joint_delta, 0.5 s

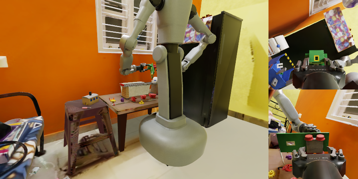R joints -86 40 -24 92 -17 39 21, 208 -51 338, 56 82 -10, 78 -49 38, 71. L joints 66 -59 7 -64 -53 25 77, 267 1 354, -3 -100 7, -41 7 91, 48. Camera -814 885 450, 81 -53 -25, -54 -84 1

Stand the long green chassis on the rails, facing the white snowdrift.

R497478488502493512524501 L499500500502500500499455
